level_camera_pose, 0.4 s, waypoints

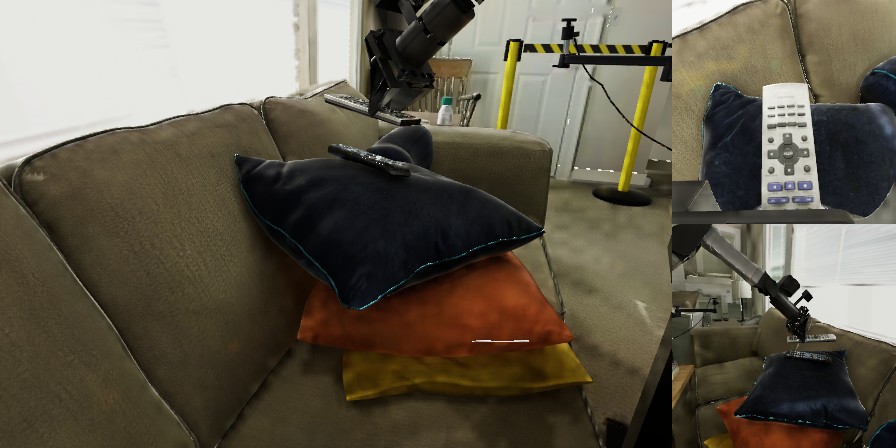R 82 119 753, -55 66 51, 75 13 65, 47. Camera 112, 0 40 92, 100 -1 0
R520530438445566551575513565047

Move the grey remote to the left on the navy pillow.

R509538423458567561582499557002
